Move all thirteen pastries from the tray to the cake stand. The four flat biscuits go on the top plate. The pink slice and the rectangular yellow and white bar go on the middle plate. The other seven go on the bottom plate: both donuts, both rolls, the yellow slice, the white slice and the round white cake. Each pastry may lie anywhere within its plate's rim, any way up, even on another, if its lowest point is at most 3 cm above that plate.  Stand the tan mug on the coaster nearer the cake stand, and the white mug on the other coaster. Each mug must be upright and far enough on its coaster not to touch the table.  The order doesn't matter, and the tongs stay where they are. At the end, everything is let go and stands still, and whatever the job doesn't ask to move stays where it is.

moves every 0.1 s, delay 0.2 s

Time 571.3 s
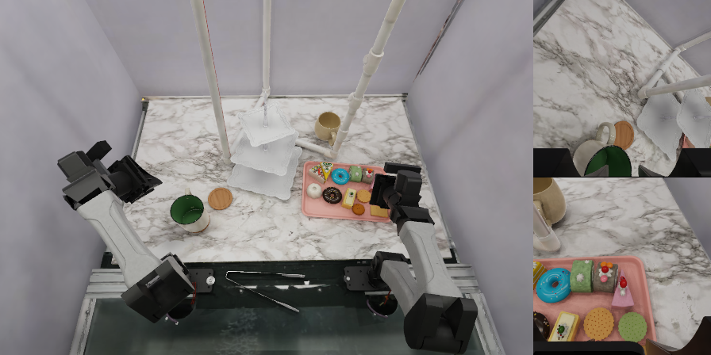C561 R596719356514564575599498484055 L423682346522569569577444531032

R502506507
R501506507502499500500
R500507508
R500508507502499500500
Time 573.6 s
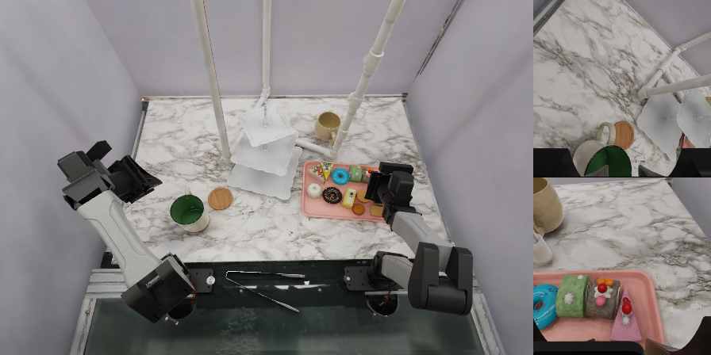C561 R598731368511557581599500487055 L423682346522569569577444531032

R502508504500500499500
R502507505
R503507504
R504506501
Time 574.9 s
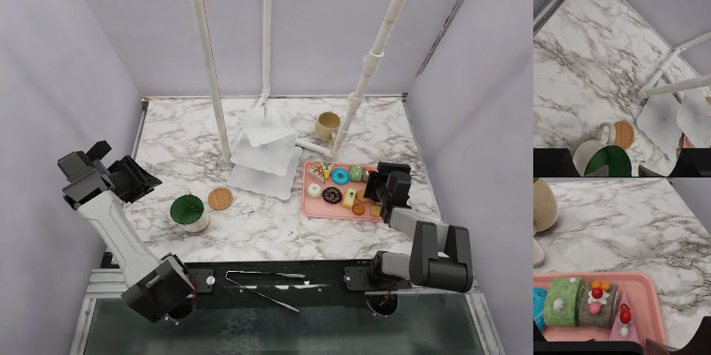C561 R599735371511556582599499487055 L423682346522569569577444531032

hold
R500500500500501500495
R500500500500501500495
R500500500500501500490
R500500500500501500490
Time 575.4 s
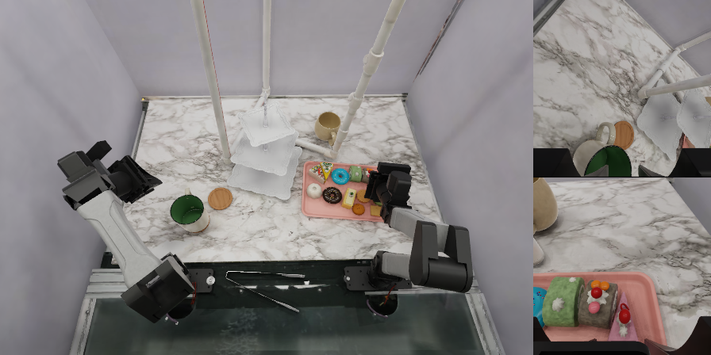C561 R599735371511556582599499487050 L423682346522569569577444531032

R501486508505501500490
R501473515509501499490
R501465513509500499490
R501458510509500499490
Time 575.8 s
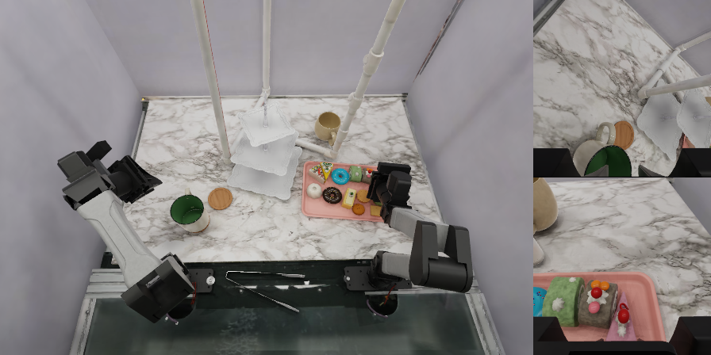C561 R599735371511556582599499487033 L423682346522569569577444531032

R502450507508501499495
R501446505508501499495
R491441506508500500495
R481439506508499501505
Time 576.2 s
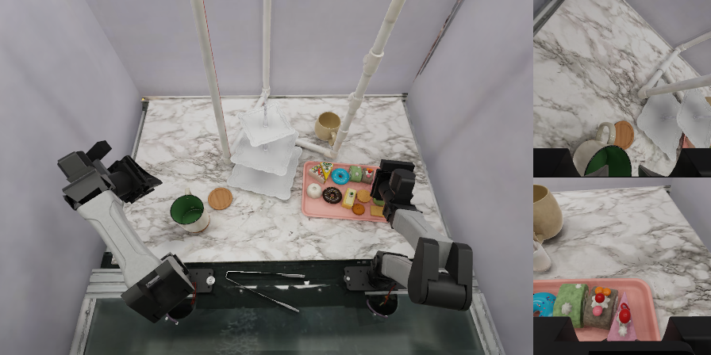C561 R599727370511555583599499487027 L423682346522569569577444531032

R470446507507498501500
R465454508507498501500
R464461506506498502500
R477470505506501502500
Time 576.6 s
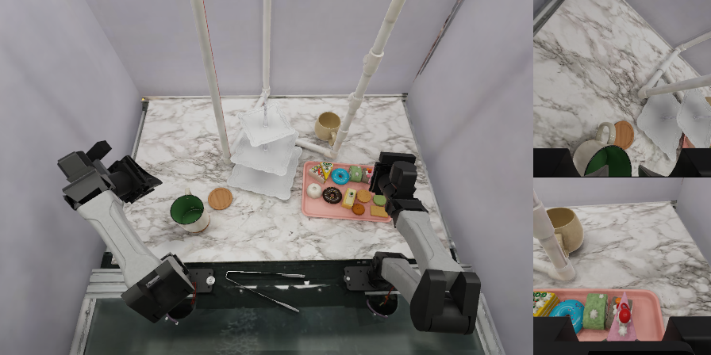C561 R591715369507554584600500492027 L423682346522569569577444531032

R476471505505501502500
R470473505504499502500
R461471505504497502500
R473476506503499502500
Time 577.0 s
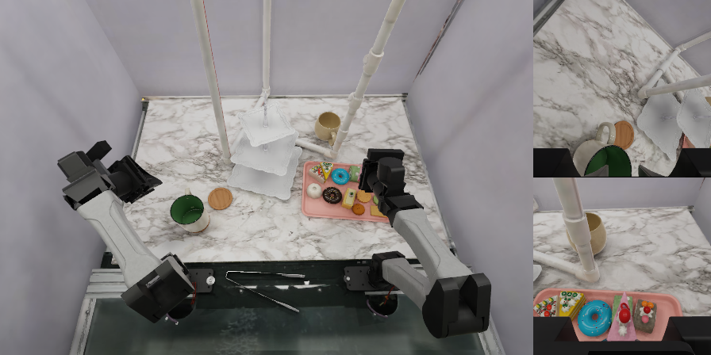C561 R580710369502554584600500498027 L423682346522569569577444531032

R474477505503500502500
R470475504504500502500
R461472504504497502500
R471474505504499503500
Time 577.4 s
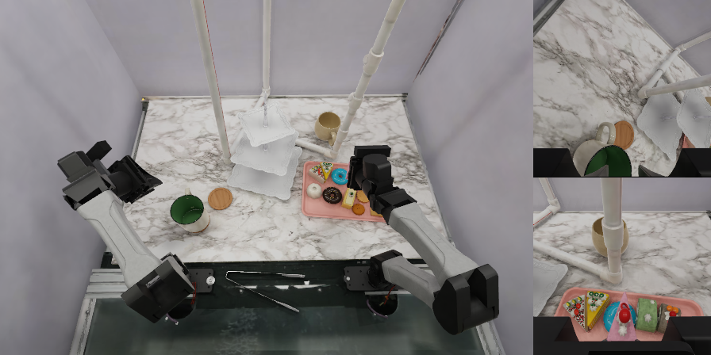C561 R570707369496555584600501504027 L423682346522569569577444531032

R471474505504499503500
R467475503504499503500
R459473503504497503500
R470475504504499503500
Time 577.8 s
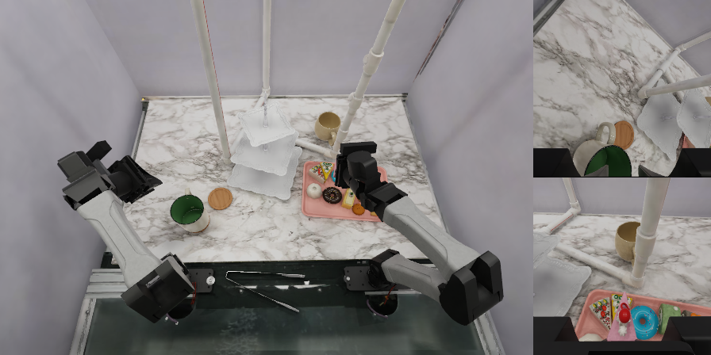C561 R558703369491554583599501510027 L423682346522569569577444531032

R471475504505499503500
R467474503505498502500
R458473502504496503500
R469475503504498503500
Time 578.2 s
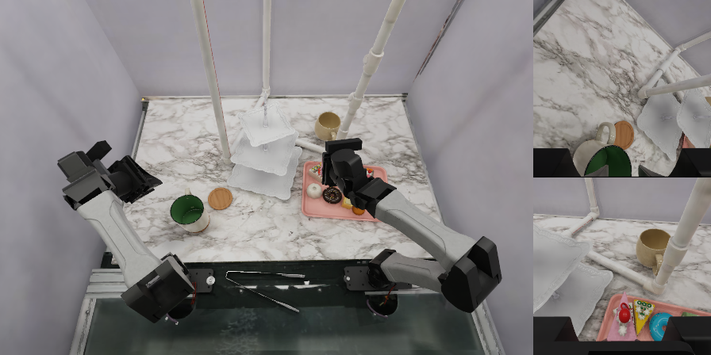C561 R547699369485553583599502516027 L423682346522569569577444531032

R470475503504498503500
R466475502504498503500
R457472502504496503500
R468476502504497503500
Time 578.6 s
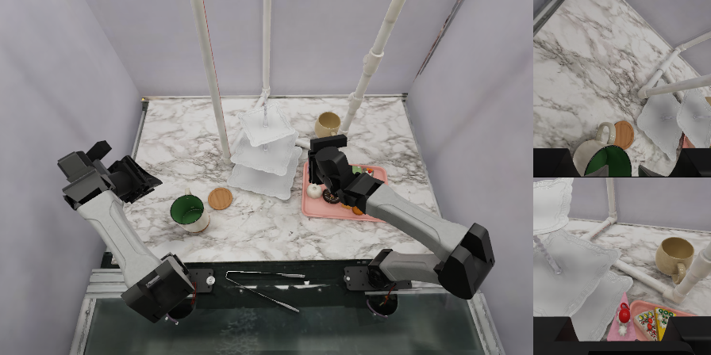C561 R536695369480552583598502522027 L423682346522569569577444531032

R469476501504497503500
R465476500504497502500
R456473499504495502500
R469478499503497502500
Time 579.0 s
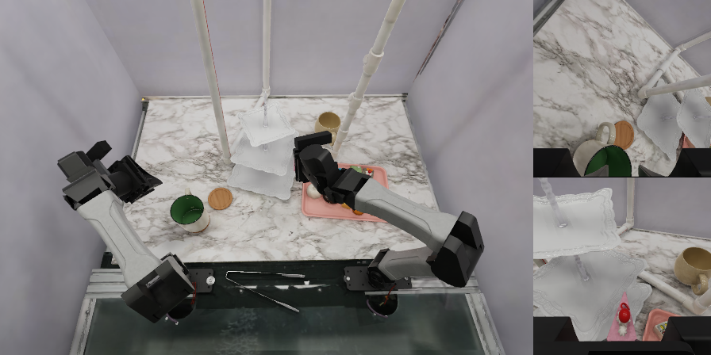C561 R525691369475551583596502528027 L423682346522569569577444531032

R472489506503497503500
R472498512504497503500
R468502513504495503500
R478506510502496501500
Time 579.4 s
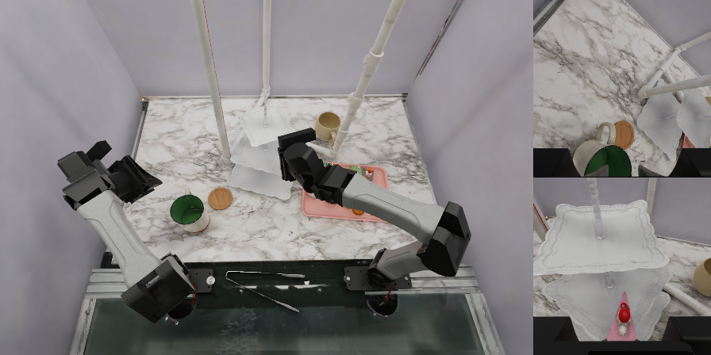C561 R515689370470549582594502533027 L423682346522569569577444531032

R487505507501497500500
R492504506
R495505506501499500500
R497508505
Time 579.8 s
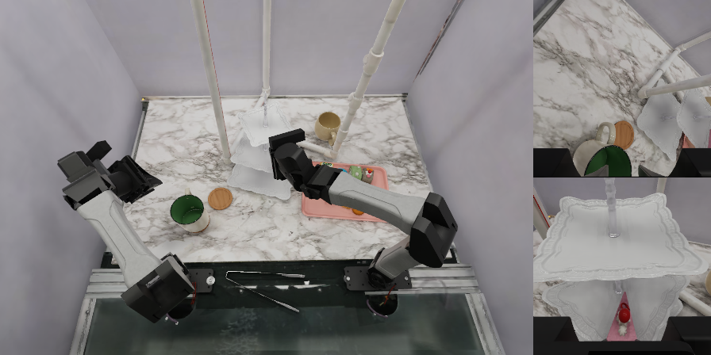C561 R509694373469548582594502535027 L423682346522569569577444531032

R499511504
R501512504499500499500
R502513504
R502512504498500498500
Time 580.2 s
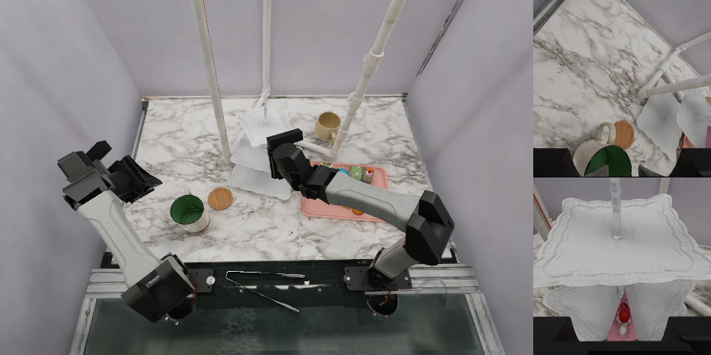C561 R508695374468547582594502535027 L423682346522569569577444531032

R501508502
R500504500499499499500
hold
hold
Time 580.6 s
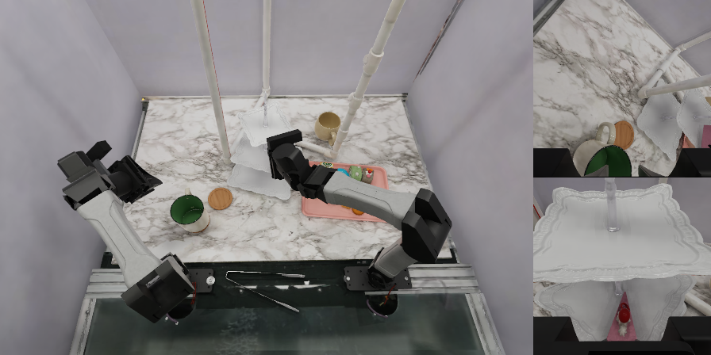C561 R508698375469548582594501534027 L423682346522569569577444531032

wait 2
R500501500500499500520
R500501500500500500520
R496480498503500504512
R492460496506500509500
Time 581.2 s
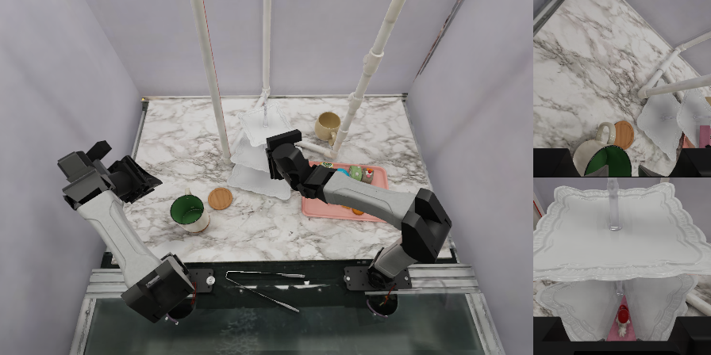C561 R508698375469549582594501535042 L423682346522569569577444531032

R496454493506501509500
R501450490505502508500
R508447482504500507500
R513446476503499506500
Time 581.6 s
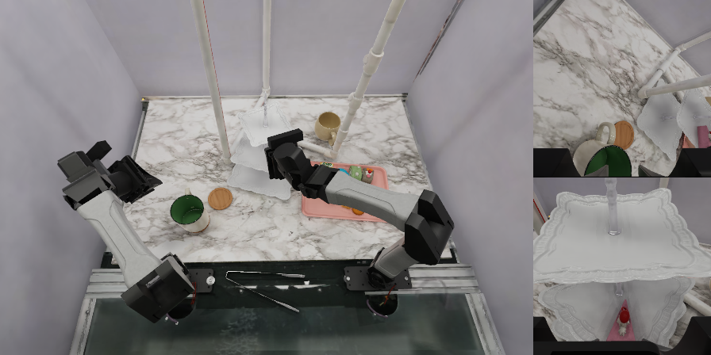C561 R509695374468548582594502535046 L423682346522569569577444531032

R522462480503498505500
R525476487503498506500
R532497489502497503500
R527509493500497500500
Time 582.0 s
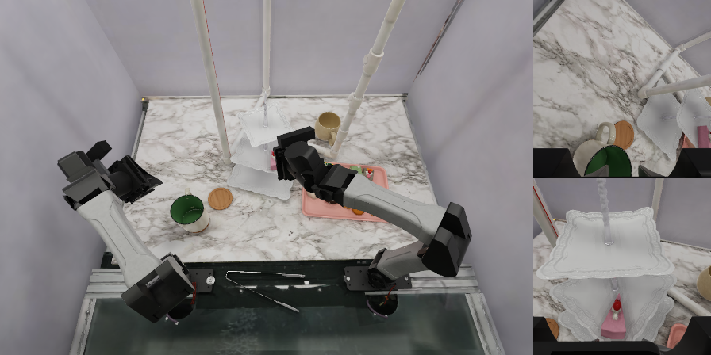C561 R515685368466547582593503537046 L423682346522569569577444531032

R528513493499496499500
R528510493500495500500
R535511492500494500500
R525505493501495500500
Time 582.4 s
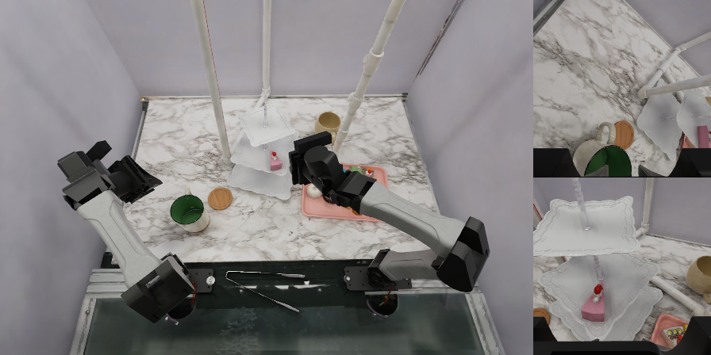C561 R526690366466549580593503538046 L423682346522569569577444531032

R524507492501494500500
R526510491501493500500
R534513491500493499500
R523507492501493499500
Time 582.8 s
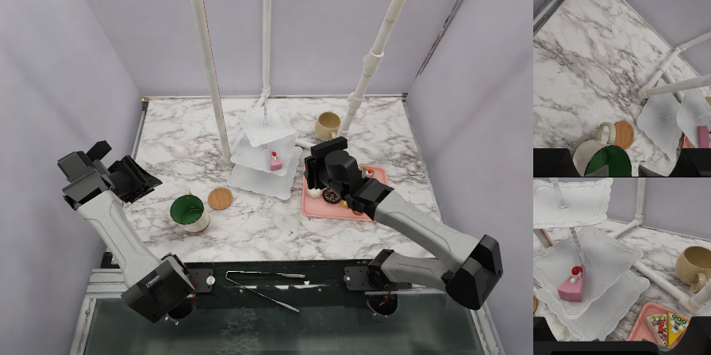C561 R537695364465550579592502540046 L423682346522569569577444531032

R521508491501492499517
R525512489500492499517
R533517489499492498508
R523512490499492498500
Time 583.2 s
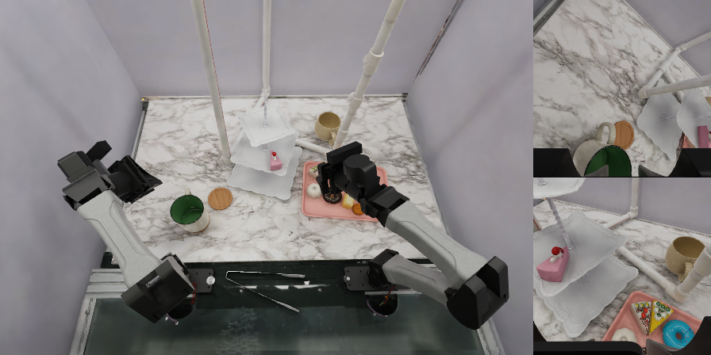C561 R548699363463551577591501542061 L423682346522569569577444531032

R521513489500490498500
R523515488500489498500
R530518487500489498500
R519513489501489498500
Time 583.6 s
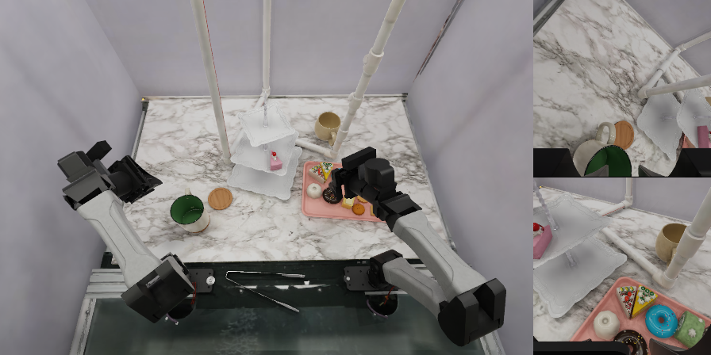C561 R559704361462554575589500545063 L423682346522569569577444531032

R518511491501488499500
R522511492501489499500
R530514492501491498500
R519512493502490498500
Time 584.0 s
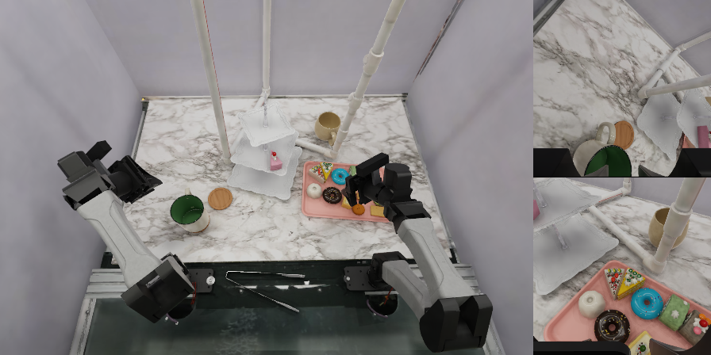C561 R570710359459556572587500549063 L423682346522569569577444531032

R521508495502491498500
R527505497503492497500
R535503500504493496500
R525495504506492495500
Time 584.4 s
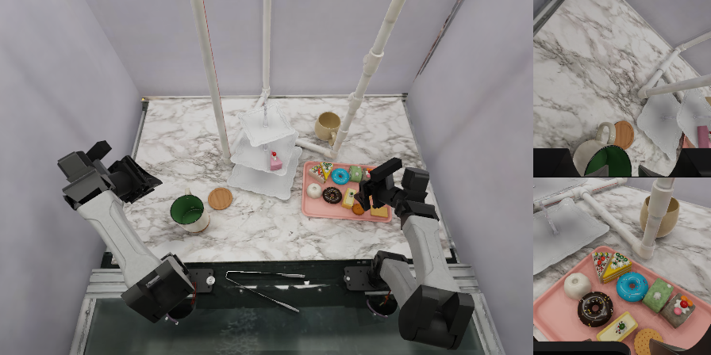C561 R580715356458558570586500551063 L423682346522569569577444531032

R522495506506493495500
R521495507505495496500
R522500505503497497500
R517499505503498497500
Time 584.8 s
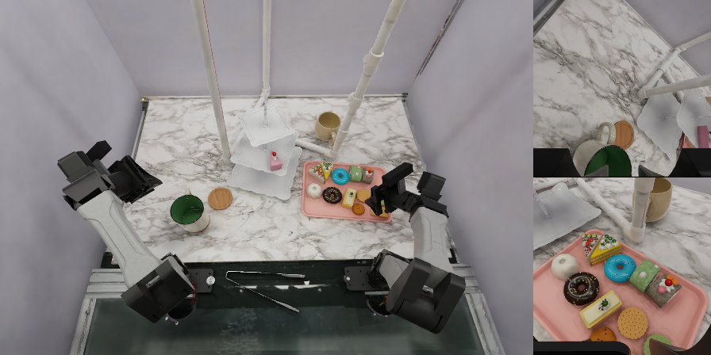C561 R589720354457560568585501553063 L423682346522569569577444531032

R509498508504498497500
R503499509504498497500
R500501509503499498500
R498505505
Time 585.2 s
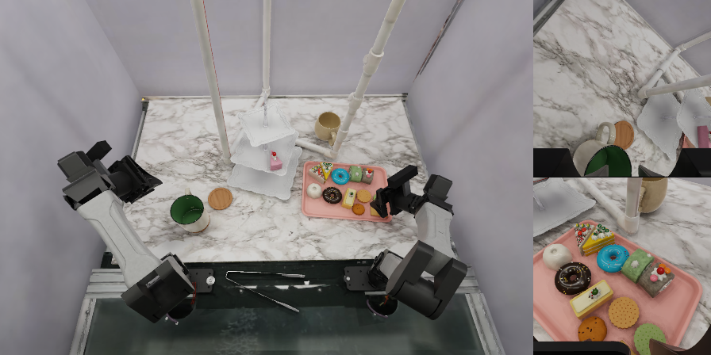C561 R594722354457561567584500554063 L423682346522569569577444531032

R495509501
R493510500
R493510500497500501500
R494509500497501501500
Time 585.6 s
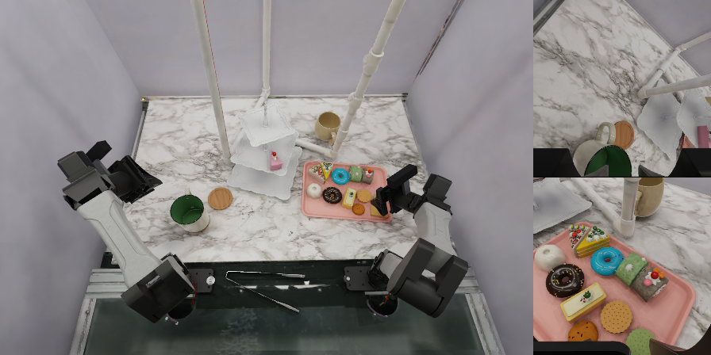C561 R594724356458559569584497554063 L423682346522569569577444531032

R497507500497501500500
R498505500
R499503500
R500502500
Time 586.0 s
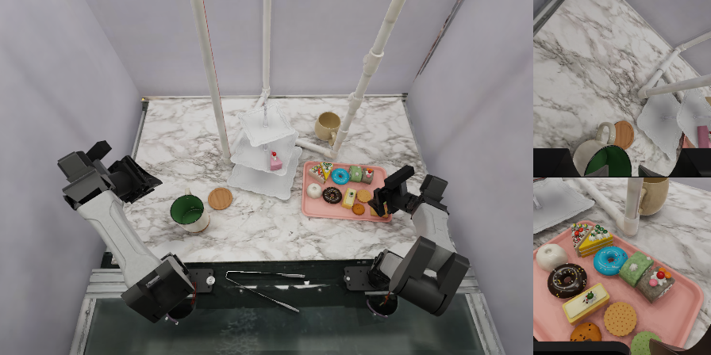C561 R593725357457559568584498555063 L423682346522569569577444531032

R500502500
R500502500
hold
hold
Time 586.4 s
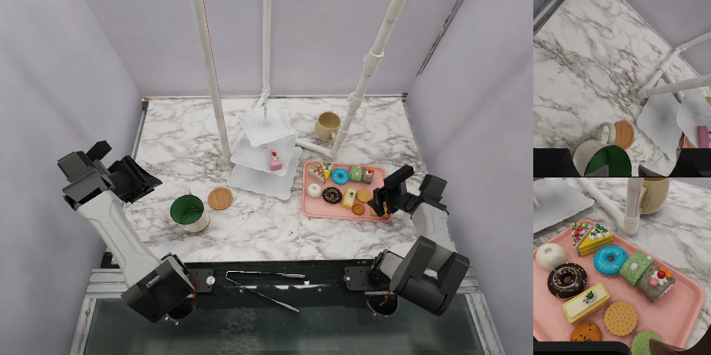C561 R593726357457560568584499555063 L423682346522569569577444531032

hold
hold
hold
R495510506499501501500
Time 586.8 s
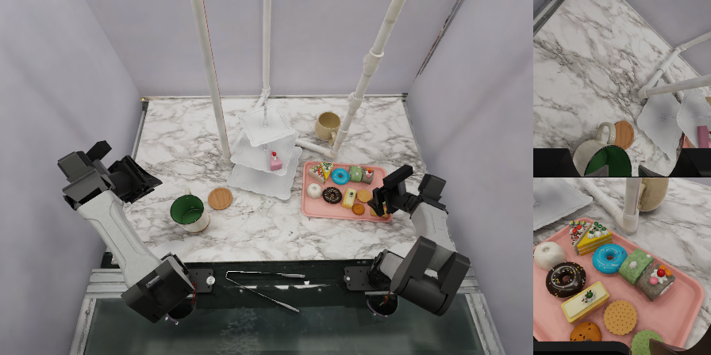C561 R593726357458561567584499554063 L423682346522569569577444531032

R492517511498502501500
R490522508495503502500
R491521505495503503500
R494516505497503502500
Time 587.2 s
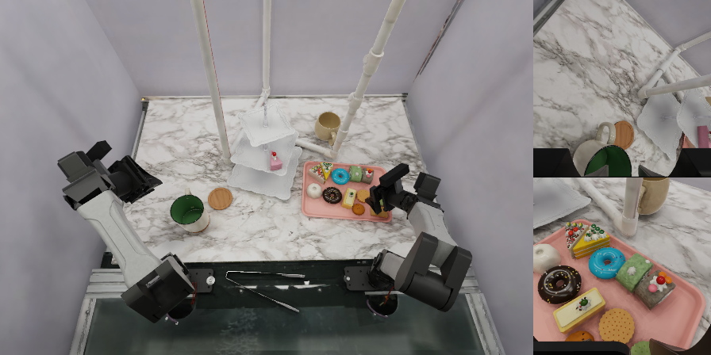C561 R591729360458560568584496555063 L423682346522569569577444531032

R495513505498502501500
R496511503
R496510503
R497509503
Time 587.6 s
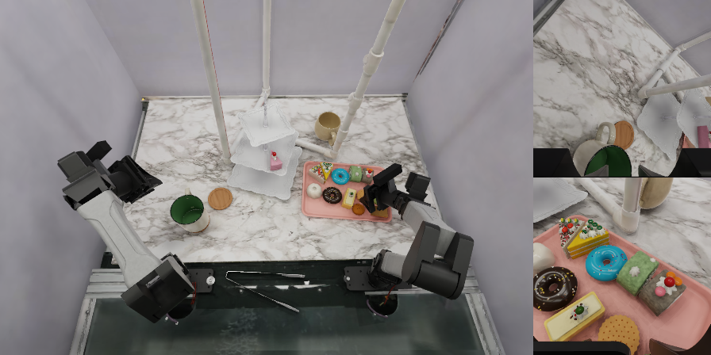C561 R589734363459560568585498553063 L423682346522569569577444531032

R497508503499500501500
R497508503
R497506501
R497504500
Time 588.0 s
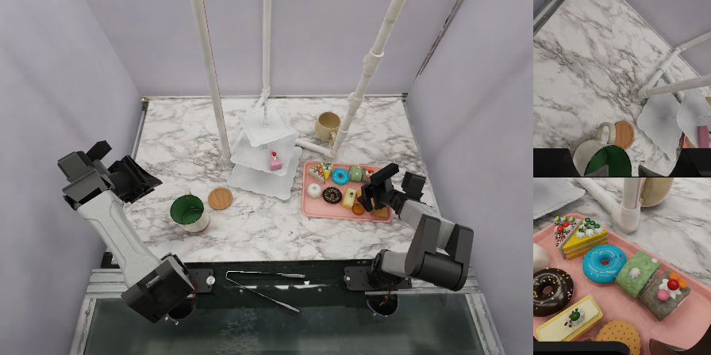C561 R588736365459560568585498553063 L423682346522569569577444531032

R499502499
hold
hold
hold
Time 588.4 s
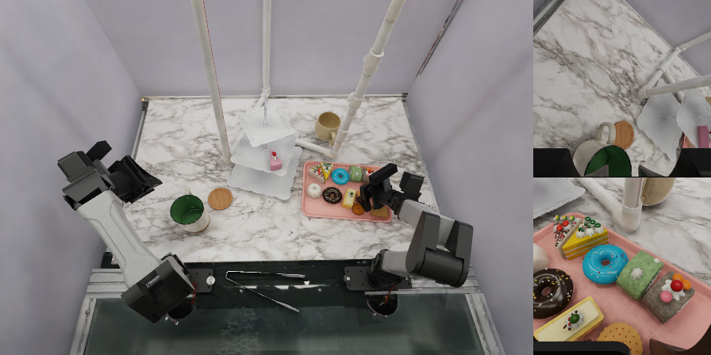C561 R588737365458561568585499553063 L423682346522569569577444531032

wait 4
R500500500500500500495
R500500500500500500495
R505488508505500499490
R511476515509501497490
R510468514510500497490
R509459512510499497490
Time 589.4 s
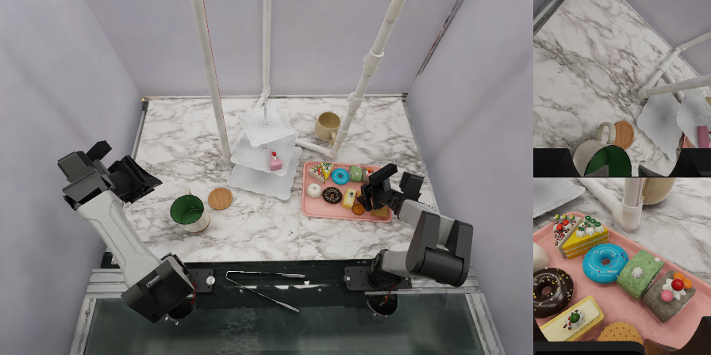C561 R588737365458561568585499553051 L423682346522569569577444531032

R508450508508499497495
R508442505507500497490
R491437507507504498495
R474435509506508499495
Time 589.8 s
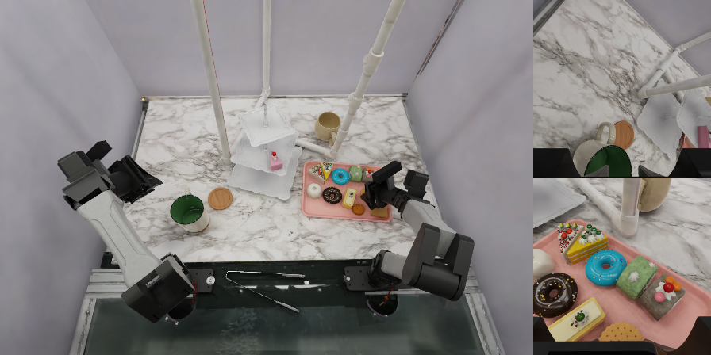C561 R589730363459561568585499552048 L423682346522569569577444531032

R459438509505510502495
R456441509504513504505
R456445510503515504500
R457446511502517504500
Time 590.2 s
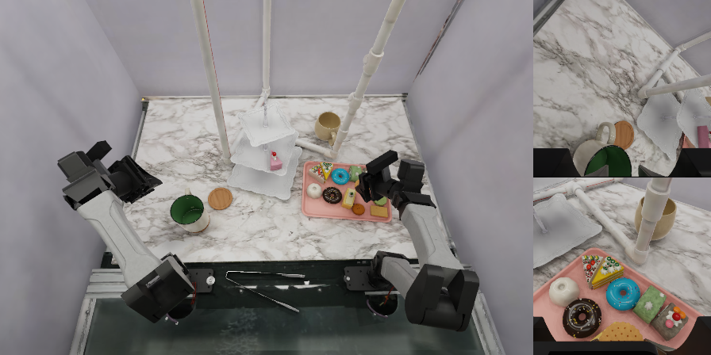C561 R577714364460559570585496552047 L423682346522569569577444531032

R458445511503517505500
R458444512503517505500
R458445512503517505500
R457444513504516505500
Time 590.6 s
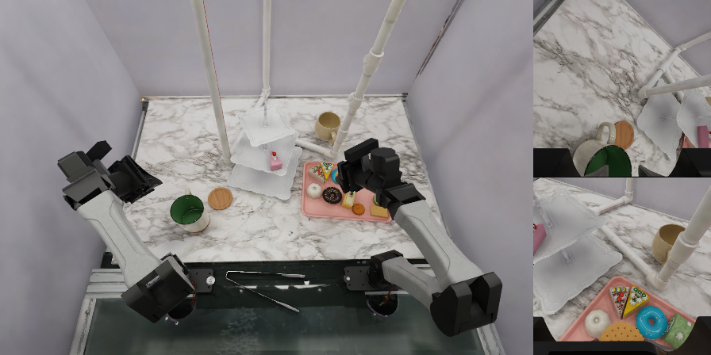C561 R558700365462558572588498547047 L423682346522569569577444531032

R457443514505515505500
R456443514505514506500
R455444514505513506500
R454445513505512506500
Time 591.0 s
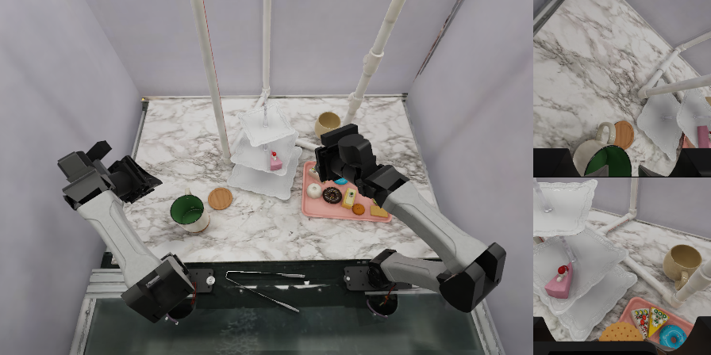C561 R541686367467557575592500540047 L423682346522569569577444531032

R452446514506511506500
R451447515506511506500
R457453515505510506500
R463459515504509506500
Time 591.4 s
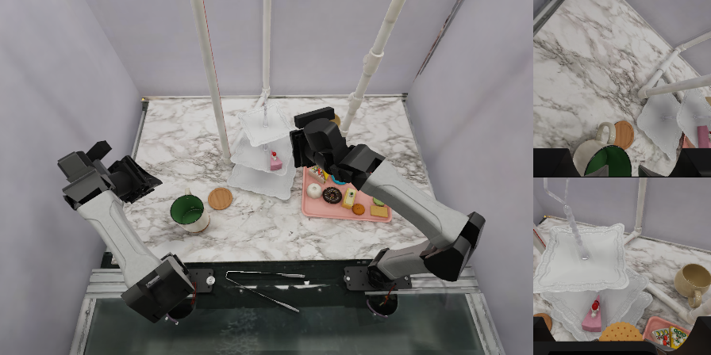C561 R523672370471555579594501534047 L423682346522569569577444531032

R468464514504508505500
R466468515503506504500
R463473516502505503500
R473480512502504503500
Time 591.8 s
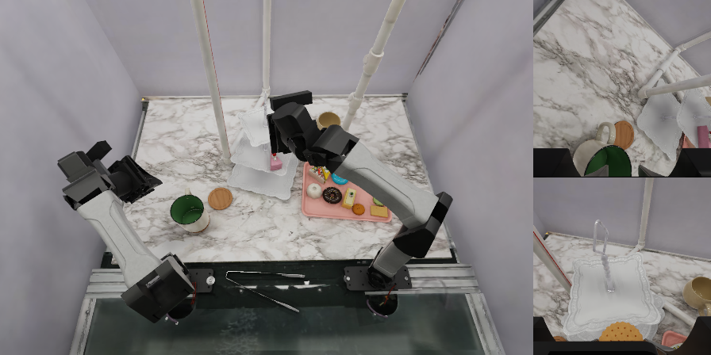C561 R510663374476553581596502527047 L423682346522569569577444531032

R480493517503503504500
R487501519503503504500
R488503522503503504500
R494508517502501502500
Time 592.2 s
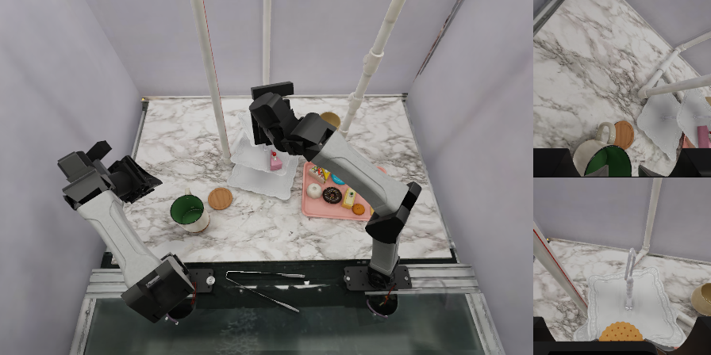C561 R500661379478553582597502524047 L423682346522569569577444531032

R500510515
R506510510501499500500
R506508504
R503499500500498500500
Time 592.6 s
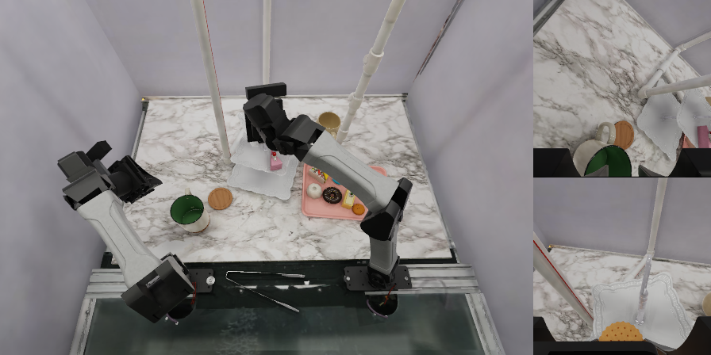C561 R496666384478551583597504523047 L423682346522569569577444531032

R501492498
R499492498501498502500
R498495498500498501500
R497497498
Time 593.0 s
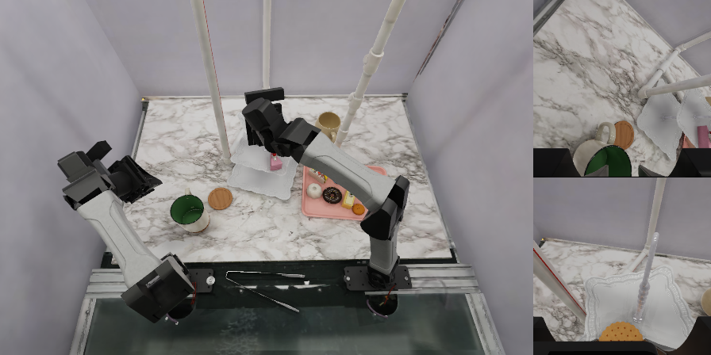C561 R497671385479553583597502523047 L423682346522569569577444531032

R497497499
R498497499
R498497499
R498497499
R498497499
R498497499
R498497499
R498497499
R498497500
R499497500
R499497500
R500497500
R500497501
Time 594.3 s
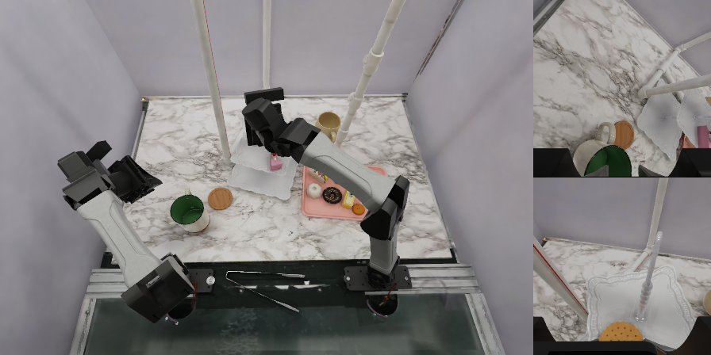C561 R496671385478553582597503524047 L423682346522569569577444531032

R500497501
R500497501500500500517
R500497501500501500517
R496492500501500501511
R494492500
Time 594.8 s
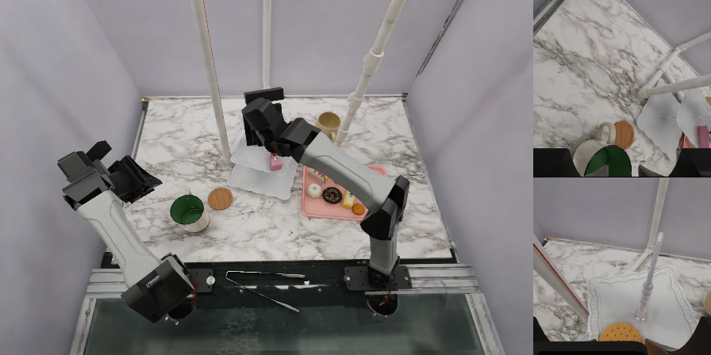C561 R496670385478552582597503524060 L423682346522569569577444531032

R496486497501501501500
R499481494501502501500
R511469483500504503500
R521459476500505505500
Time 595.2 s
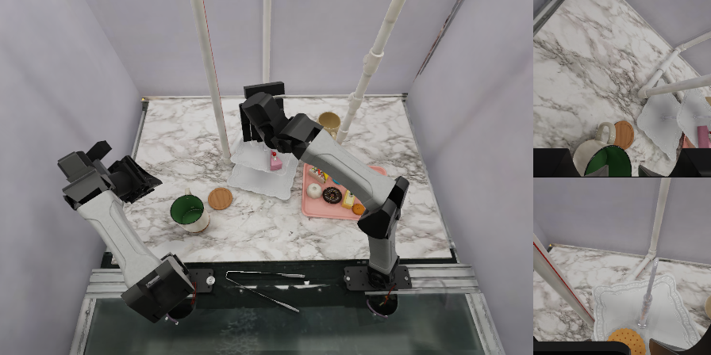C561 R495665384477551583597505524063 L423682346522569569577444531032

R530478479498509505500
R535494483497511506500
R542509485494513505500
R534512490495512503500
